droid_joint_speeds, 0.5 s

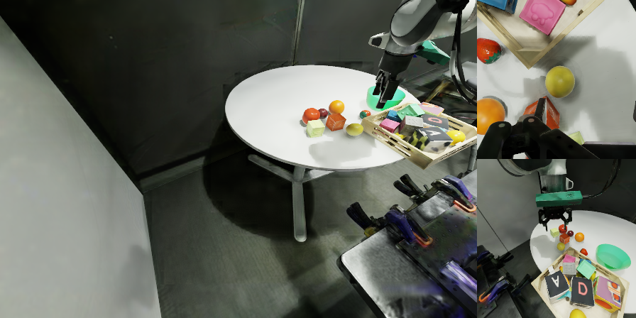R joints -6 12 -10 -132 -1 143 -59, 505 -150 177, -1 -4 -100, -71 70 -2, 88. Camera 153 539 556, 65 -25 -72, -43 -90 -7

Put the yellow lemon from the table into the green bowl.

[-0.07, 0.18, 0.08, 0.08, 0.08, 0.09, -0.21, 0.01]
